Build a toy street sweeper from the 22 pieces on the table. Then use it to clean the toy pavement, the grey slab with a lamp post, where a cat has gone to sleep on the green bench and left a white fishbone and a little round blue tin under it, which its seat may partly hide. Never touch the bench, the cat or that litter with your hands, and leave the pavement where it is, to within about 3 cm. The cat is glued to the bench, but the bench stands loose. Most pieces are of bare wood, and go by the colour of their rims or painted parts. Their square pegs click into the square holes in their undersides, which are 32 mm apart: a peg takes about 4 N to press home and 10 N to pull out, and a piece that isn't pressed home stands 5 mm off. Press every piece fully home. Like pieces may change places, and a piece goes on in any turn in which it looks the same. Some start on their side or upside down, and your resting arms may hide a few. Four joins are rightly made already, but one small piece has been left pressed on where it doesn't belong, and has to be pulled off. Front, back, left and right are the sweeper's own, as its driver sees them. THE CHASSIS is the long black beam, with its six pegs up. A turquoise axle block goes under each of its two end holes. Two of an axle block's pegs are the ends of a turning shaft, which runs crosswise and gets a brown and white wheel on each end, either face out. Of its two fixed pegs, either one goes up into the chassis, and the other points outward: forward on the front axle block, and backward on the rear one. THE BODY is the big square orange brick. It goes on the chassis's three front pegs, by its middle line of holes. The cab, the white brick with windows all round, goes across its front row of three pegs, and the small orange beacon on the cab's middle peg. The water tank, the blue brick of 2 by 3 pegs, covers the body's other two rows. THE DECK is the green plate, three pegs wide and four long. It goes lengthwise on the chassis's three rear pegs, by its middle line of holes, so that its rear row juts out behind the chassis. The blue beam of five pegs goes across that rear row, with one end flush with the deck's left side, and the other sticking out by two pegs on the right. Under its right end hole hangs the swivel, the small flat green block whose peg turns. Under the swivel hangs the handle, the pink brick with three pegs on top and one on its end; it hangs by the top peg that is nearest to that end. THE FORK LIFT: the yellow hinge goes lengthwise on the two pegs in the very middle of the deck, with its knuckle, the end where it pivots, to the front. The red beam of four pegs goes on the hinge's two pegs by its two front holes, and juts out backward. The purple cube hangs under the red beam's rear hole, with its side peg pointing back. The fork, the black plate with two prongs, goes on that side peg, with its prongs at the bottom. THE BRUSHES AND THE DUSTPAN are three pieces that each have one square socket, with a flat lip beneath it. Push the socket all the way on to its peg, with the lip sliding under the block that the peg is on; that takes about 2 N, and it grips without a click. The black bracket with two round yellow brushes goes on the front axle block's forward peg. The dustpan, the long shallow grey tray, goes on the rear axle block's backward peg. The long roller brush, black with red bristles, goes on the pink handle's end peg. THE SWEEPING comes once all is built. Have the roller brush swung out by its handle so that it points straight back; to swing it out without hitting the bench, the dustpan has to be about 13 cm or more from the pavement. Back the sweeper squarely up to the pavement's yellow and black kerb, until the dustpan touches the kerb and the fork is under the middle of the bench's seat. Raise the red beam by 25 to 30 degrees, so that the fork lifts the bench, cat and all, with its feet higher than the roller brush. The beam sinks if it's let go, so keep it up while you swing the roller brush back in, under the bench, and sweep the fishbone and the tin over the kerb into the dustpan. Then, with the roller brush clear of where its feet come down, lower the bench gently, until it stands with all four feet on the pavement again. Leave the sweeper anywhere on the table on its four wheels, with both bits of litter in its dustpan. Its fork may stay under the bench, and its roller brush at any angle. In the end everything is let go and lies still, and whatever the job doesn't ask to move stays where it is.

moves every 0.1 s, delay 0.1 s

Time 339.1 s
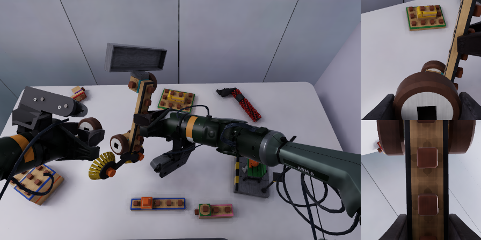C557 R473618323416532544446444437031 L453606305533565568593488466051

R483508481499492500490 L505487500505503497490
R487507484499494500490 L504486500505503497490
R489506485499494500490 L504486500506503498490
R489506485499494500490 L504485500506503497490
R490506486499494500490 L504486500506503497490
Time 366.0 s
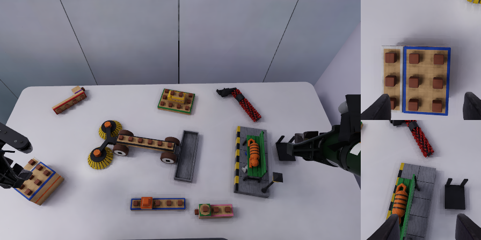C557 R570611305498577564600500503045 L395644298507595531589508456060

R510503494502506500500 L497516496497503497500
R509503496502505500500 L497514496497502498500
R508503497502504500500 L498513496497502498500
R507504497502504500500 L498513496497502498500
R505503497502503500500 L499513496497502498500
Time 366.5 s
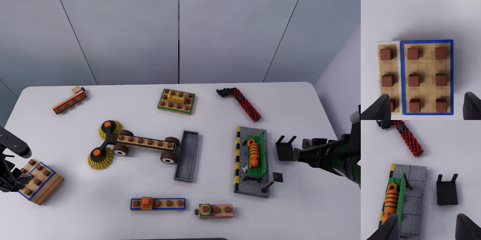C557 R573611302502575566600501496045 L393648297510596527587505452060

R504503497 L499512496498502498500
R503503499 L500509497
R501502501 L501506497
R501502502 L502504498
R501502502 L502504498
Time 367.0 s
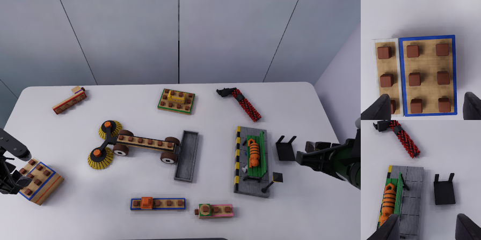C557 R574611301503573568600502494045 L392651297511596526586504449060

R501502502 L502504497
R500502502 L502504497
L502504498
L501503499
hold
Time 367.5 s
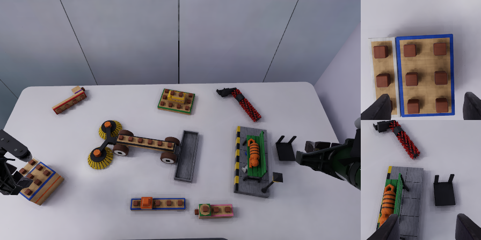C557 R574611301503573568600502494045 L393651296512596525586502450060

hold
hold
hold
hold
hold
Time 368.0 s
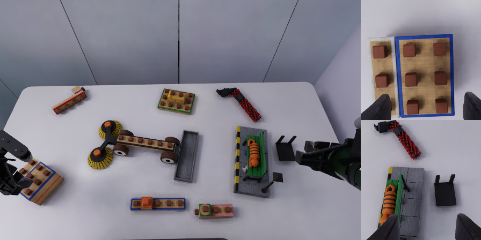C557 R574611301503573568600502494045 L393652296512596525587502450060

L502508502
L503515503
L502515504
L503514505
L503512505
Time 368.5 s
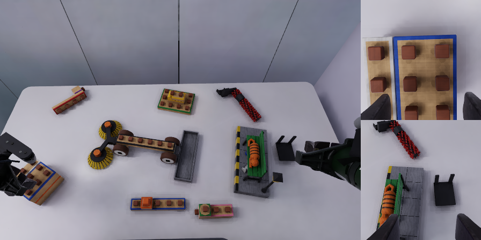C557 R574612301503573568600502494045 L393656296512596525587502451060

L503511504
L503510504
L503507503
L503507503
L503507503
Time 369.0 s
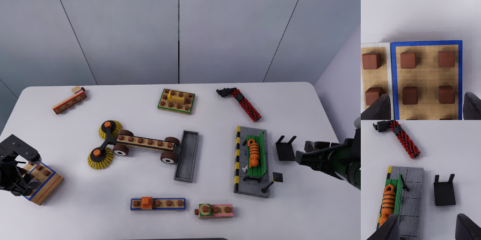C557 R574612301503573568600502494045 L393660297512596525587502452060

L503508503
L503505502
L503503502
L502501501
L502500501
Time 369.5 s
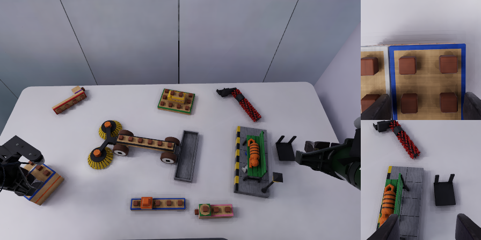C557 R574612301503573568600502494045 L394662298512596525587502452060

L502500500
L502500500
hold
L501500500500500500460
L501499500500500500460
L501499500500500500460
L500499501500500500460
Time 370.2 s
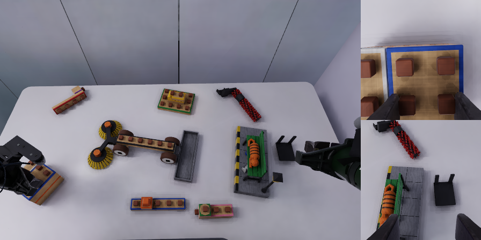C557 R574612301503573568600502494045 L394663298512596525587502451045

L500499501500500500460
hold
hold
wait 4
R488504508499496501500 L499492501
R477508517498492502500 L499484501
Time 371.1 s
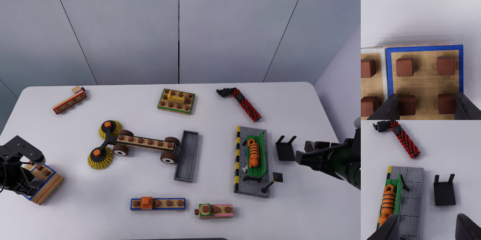C557 R574612301503573568600502494045 L394663298512596525587502451045

R469510523498490502500 L499478501
R467508526501489501500 L501472505
R466506527504488500500 L504469510501499501490
R466504528506487500500 L506467513
R476502520505491500500 L503475510
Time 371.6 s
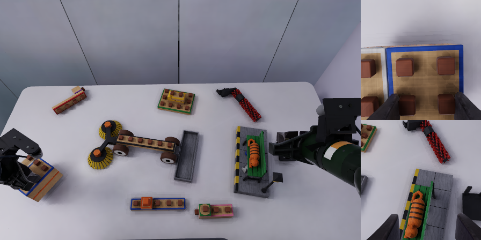C557 R560616311491574567599503510045 L396655300513596524587501451045

R474501518506490500500 L507476514501497502490
R469501519507489500500 L512474519500497502490
R463502522508487500500 L516470524500495502490
R474500515506491500500 L510476517501496501490
R473500513506491501500 L513480517500495501490
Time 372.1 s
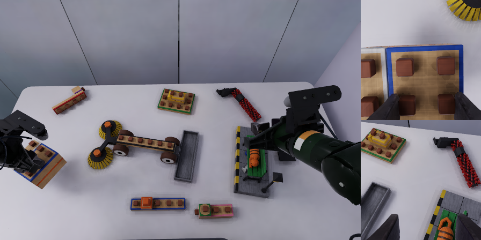C557 R547617319480568570597502526045 L401646307511597524589501454045

R468502513507489501500 L517482519500496502490
R461502515508487501500 L522480524500494502490
R458503513509486502500 L526481526500493502490
R457504511509486502500 L528482526500493501490
R456504510509485502500 L529484526501493501490
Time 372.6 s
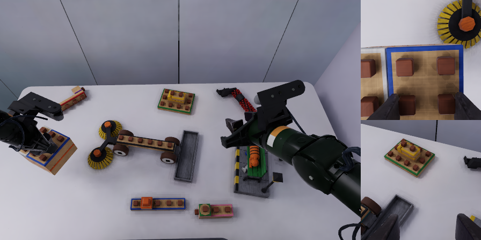C557 R533619324467562571591501541045 L411640315509597522591501459045

R470502506507490501500 L518488517501495501490
R471502504507490501500 L520489516501495501490
R466505502507489502500 L524489517501494501490
R459508502507487503500 L532488520502493501490
R469505502506490502500 L523490516503494501490
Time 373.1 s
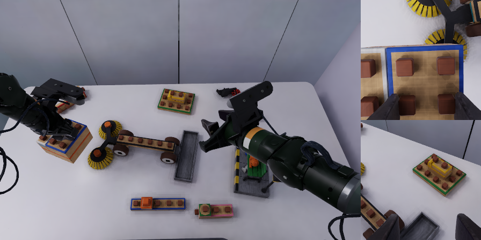C557 R517622327454555570583499556045 L423637321507597521594501466045

R470506500506490502500 L524491515503495501490
R467509498506490502500 L527492515503495501490
R461513497506488502500 L534492517503494501490
R471509498505491501500 L525492513503495500490
R474513498503493502500 L526493511504495500490
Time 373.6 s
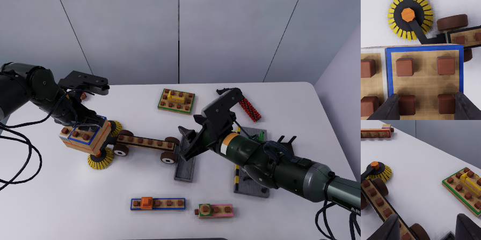C557 R503627326442549565574497568045 L436636326505597523596501473045

R473518497503493502500 L529495511504494500490
R468523496502492502500 L536496512504494500490
R477516497502494501500 L527495511504495500490
R482520498500496501500 L527497510504495499490
R484522499500497500500 L527498509504495499490
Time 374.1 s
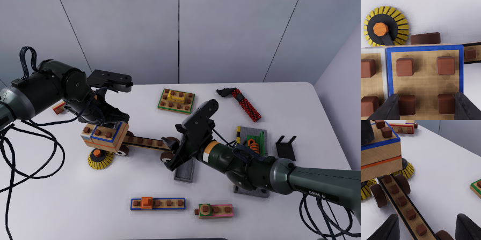C557 R492637324435548559566497575045 L449637328503597523598502479045

R485524500499497500500 L529499508505496499490
R487520501 L527499509505496499490
R492509502 L516495509505498499490
R494505503501500501500 L509497510505498499490
R497505504 L505500510505499499490
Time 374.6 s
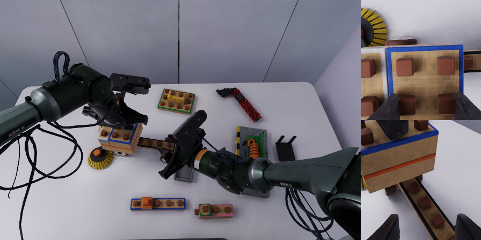C557 R487647322433551555563499578045 L459640328502597523599502484045

R498506504 L505501510505499499490
R498505504 L505502508504500499490
R499504504 L503502506504500500490
R500505503 L502502506503500500490
R500505503 L502502506503500500490
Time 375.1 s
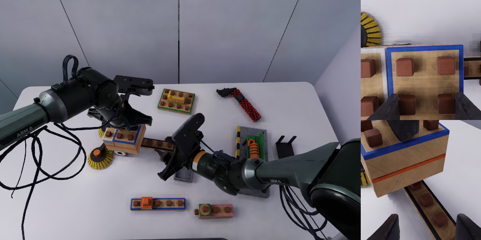C557 R486651322433550554563499578045 L462643329502597525599501485045

R500506503 L503502506503500499490
R501504502 L502500506504500499490
R501501502 L501498506504500500490
R501498502 L499496506504500500490
R502498502 L499495506503500500490
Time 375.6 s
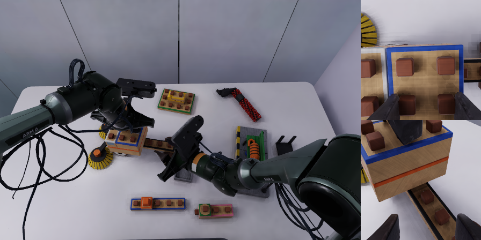C557 R486653323433550555563499578045 L463645329502597525599502486045

R502498502 L499495506503500500490
R502498502 L499495506503500499490
R501498501 L499495506503500499490
R501499501 L499495504
L498496503
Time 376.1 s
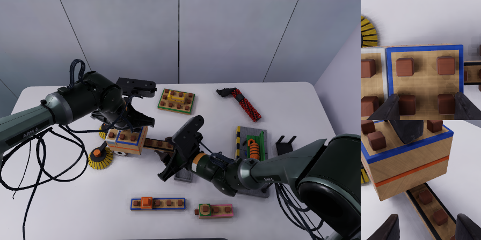C557 R486653323433550555563498578045 L463645330502597526599502485045

L498497502
L498497501
L499497501
L499498501
L500499500
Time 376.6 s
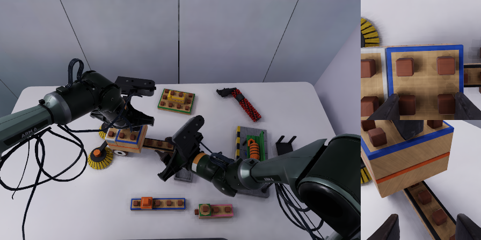C557 R486653323433550555563498578045 L463644330502596527599501486045

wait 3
L501502501500501501490
L502503501
L502504501
L502504501
L502504500
L501505499
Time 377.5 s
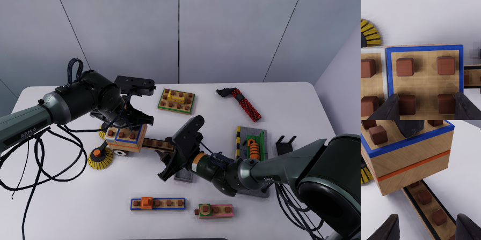C557 R486653323433550555563498578045 L462644331502596528599502486045

L501506498
L501506497
L501507497
L501507498
L501507498
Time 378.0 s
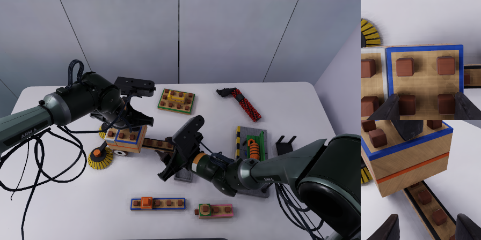C557 R486653323433550555563498578045 L462645330502596528599502485045

L501507498
L501506498
L501506498
L501506498
L501506498
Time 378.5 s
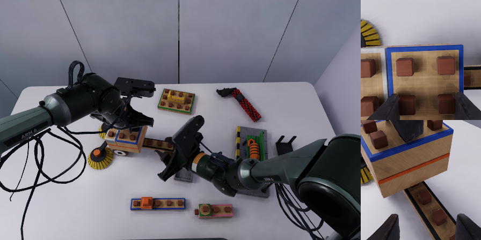C557 R486653323433550555563498578045 L462645331503596529599502485045

L501506498
L501506498
L501505498
L501505498
L501505498
L501504498
L500504498
L500504498
L500504498
L500504499
L499504499
L499503499
L499503499
L499498499
L499492499
L499491499
L499489499
L498491499
L498494499
L499494499
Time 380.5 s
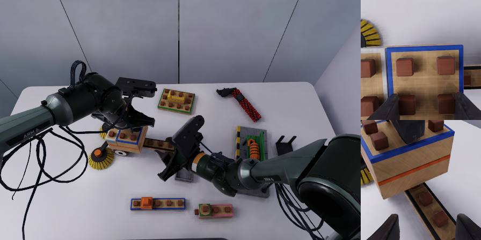C557 R486653323433550555563498578045 L463645331502596528599502485045

L499494499
L499494499
L499493499
L499493499
L499494499
L499494500
L500494500
L500495501
L501495502
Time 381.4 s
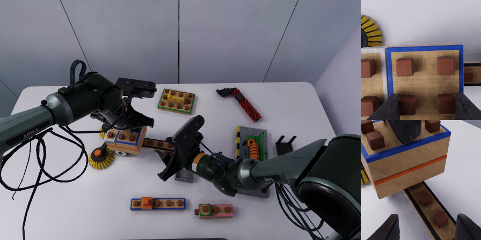C557 R486653323433550556563498578045 L462645330501596527599503485045

L501495502
L501496502
L501496502
L501496502
L501496502
L501498502
L501499502
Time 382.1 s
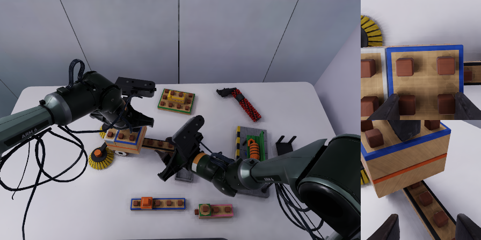C557 R486653323433550556563498578045 L462644330501596527599503485045

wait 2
L502500501
L504501501
L504501501
L504501501
L503502500
L503503499
L502504499
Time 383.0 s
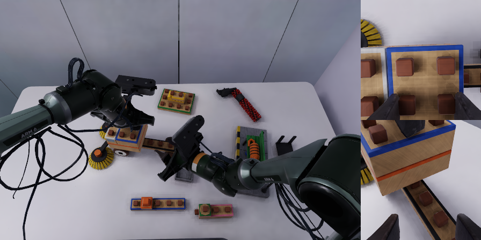C557 R486653323433550556563498578045 L463643330502596528599502485045

L502504499
L501504499
L501503499
L500503500
L500502499
hold
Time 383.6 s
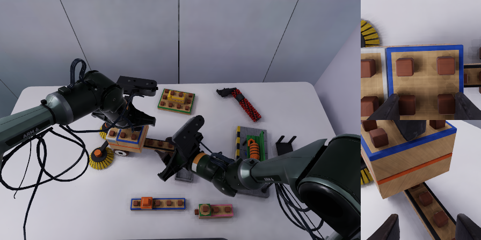C557 R486653323433550556563498578045 L464644330502596528599502485045

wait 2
L501501501500499499490
L502502502
L501502501
L500502501
hold
L499502499
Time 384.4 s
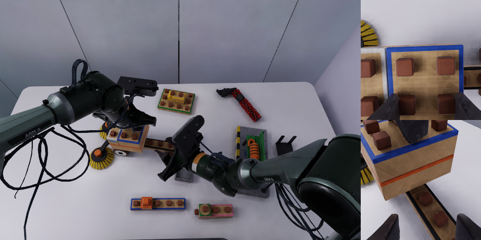C557 R486653323433550556563498578045 L464645331502596528599502485045

L499502498
L498503498
L498504498
L498504498
L498504498
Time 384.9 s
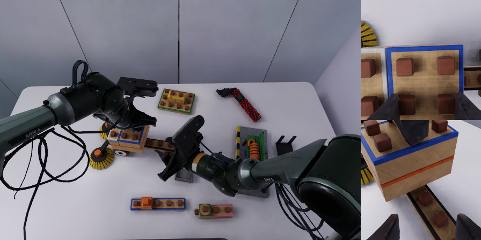C557 R486653323433550556563498578045 L464645331503596528599502485045

L498505498
L498505498
L498505498
L498505497
L498505497
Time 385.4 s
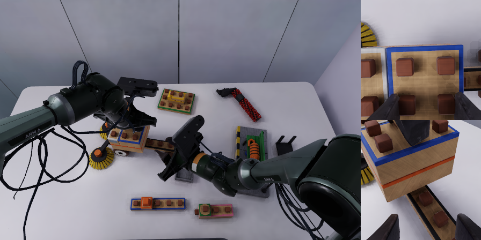C557 R486653323433550556563498578045 L464645331503596529599501485045

L498505497
L498504498
L498504498
L498504498
L498504498
L498504498
L498499498
L498495499
L498493499
L498491499
L498494499
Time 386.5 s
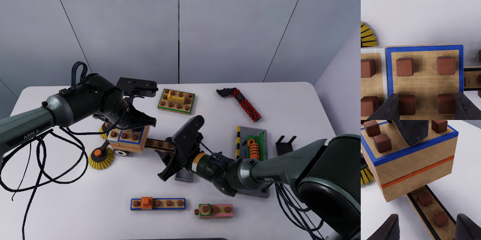C557 R486653323433550556563498578045 L464645330503596529599501485045

L499496500
L500495501
L500495501
L500495501
L500495501
L500495501
L500495501
L500496501
L500496501
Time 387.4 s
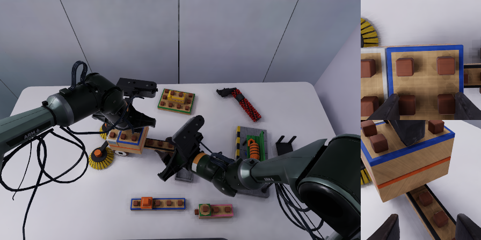C557 R486653323433550556563498578045 L463645330502596527599502486045

L501496502
L501496503
L501497503
L500498502
hold
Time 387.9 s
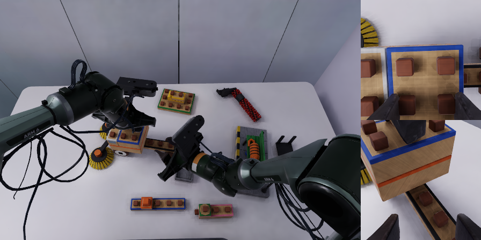C557 R486653323433550556563498578045 L464645330502596527599502486045

hold
L501499502
L502499502501501500490
L502500502
hold
L501502500
L501502500
L500503499
L500503499
L500504499
L500505499
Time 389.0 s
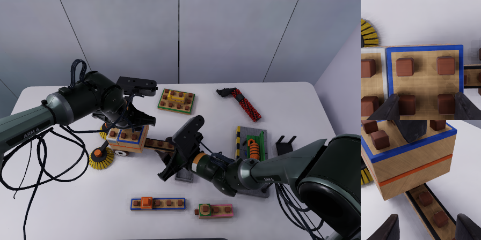C557 R486653323433550556563498578045 L464645330502596528599502486045

L500505499
L500506499
L500505499
L500504499
L500504499
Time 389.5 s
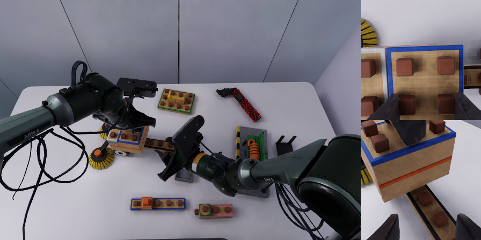C557 R486653323433550556563498578045 L464645330503596528599501486045

L500504499
L500503499
hold
hold
hold
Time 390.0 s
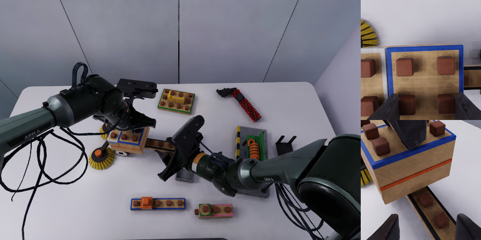C557 R486653323433550556563498578045 L464646330503596528599501485045

L497511495497500502490
L495522491495499504490
L492530484491498506490
L488536478487498508490
L488540474486498509490
L487543471486498511490
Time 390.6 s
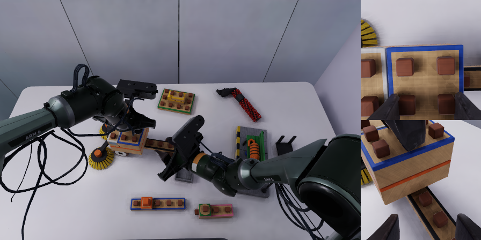C557 R486653323433550556563498578045 L464647330502596529599502486045

L485542471486498509490
L483539472486498507490
L484537474484498506490
L485535475482498506490
L487535476482498507490
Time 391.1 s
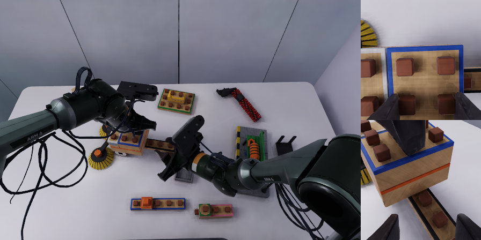C557 R486653323433550556563498578045 L463648330502596529599503485045

L489536476483497509490
L493528482488497507490
L494519488492497504490
L496512493496498502490
L499504498500498500490
